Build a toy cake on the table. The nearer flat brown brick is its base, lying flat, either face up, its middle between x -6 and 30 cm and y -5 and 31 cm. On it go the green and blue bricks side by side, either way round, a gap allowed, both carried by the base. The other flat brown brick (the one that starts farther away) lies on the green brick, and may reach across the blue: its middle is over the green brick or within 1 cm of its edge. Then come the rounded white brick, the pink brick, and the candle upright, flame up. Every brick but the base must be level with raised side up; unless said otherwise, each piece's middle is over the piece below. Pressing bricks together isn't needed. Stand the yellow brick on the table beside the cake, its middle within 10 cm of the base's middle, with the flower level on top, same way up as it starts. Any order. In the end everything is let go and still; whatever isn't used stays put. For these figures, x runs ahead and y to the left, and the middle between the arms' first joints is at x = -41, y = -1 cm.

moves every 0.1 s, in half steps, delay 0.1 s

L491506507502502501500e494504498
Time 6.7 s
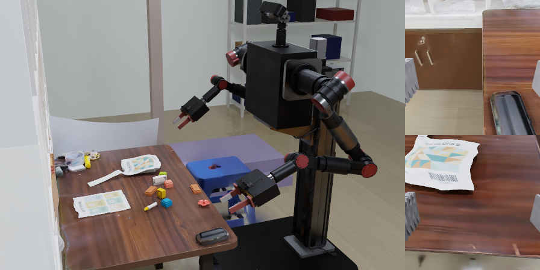C520 R464685792426561472464499593071e575667849 L514687594414538466465504594070e644674641

L472522526503508497500e481512489
L443538552508518495500e457522478
L417548578511526493500e437528469
L397552603513534494500e416532461
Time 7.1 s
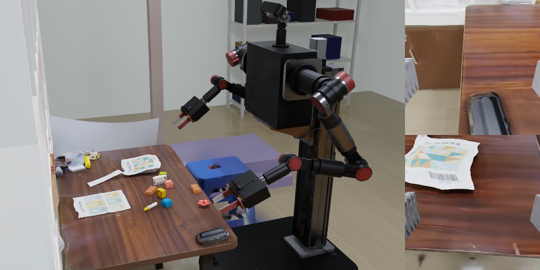C520 R464685792426561472464499593071e575667849 L505692602412541476474499597070e638677639

L385552624510542491500e400530453
L383548643509550488500e381524447
L390542652504554489500e372514443
L404538648498556487500e366500441
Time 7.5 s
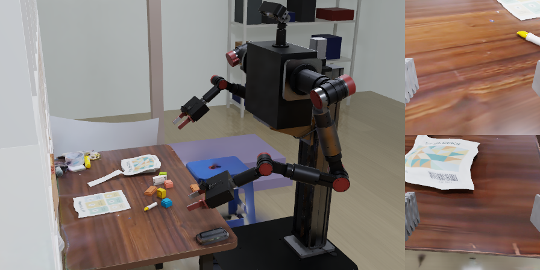C520 R464685792426561472464499593071e575667849 L480703632413548510507493599070e615682629

L421534635493556485500e362486440
L442528613488554485500e370472442
L458526587485550484500e374460444
L471522558483544483500e388450451
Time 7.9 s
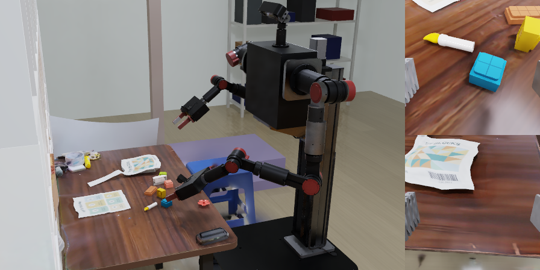C520 R464685792426561472464499593071e575667849 L464711663432560543550496586070e585677616

L478520532482538485500e399446455
L485516512483530488500e418446462
L491510497484524490500e438452471
L493506489488516491500e454462479
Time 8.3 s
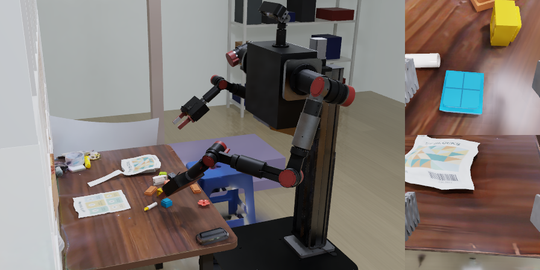C520 R464685792426561472464499593071e575667849 L461715669450571549570500572070e567668609

L497504490494508494500e475478487
L501504492e492490493
L502504494
L504506495
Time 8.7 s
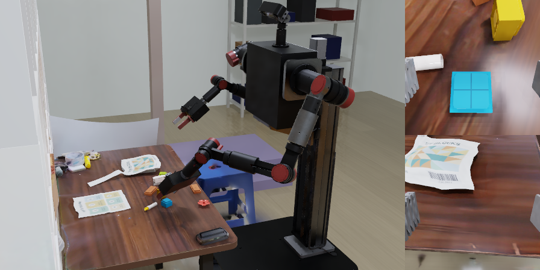C520 R464685792426561472464499593071e575667849 L460715668453573549573500569070e562663607

L504504495
L504504495
L501504496
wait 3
L500512500500500500483
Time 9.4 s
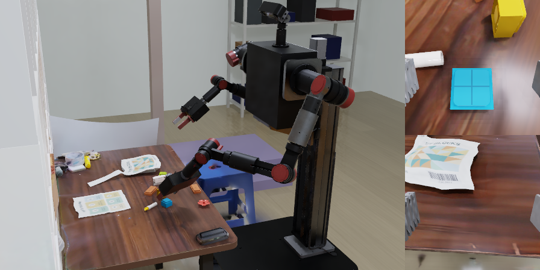C520 R464685792426561472464499593071e575667849 L460715667454574549573500569070e562664607

L498524499500498500483
L497528501500498500491
L497528501
L497520501
